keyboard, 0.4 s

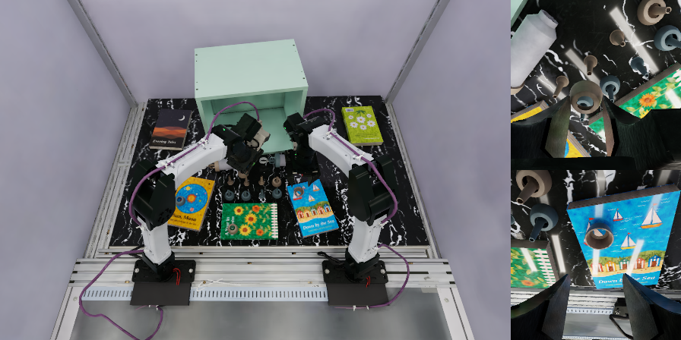R 134 852 451, -3 100 2, 100 3 5, 55. L -63 842 496, 22 93 30, 77 2 -63, 34. Camera 957, -2 86 51, 100 2 0

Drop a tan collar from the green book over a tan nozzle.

R> a2 f17 w3 L> d3 f18 w4 x11
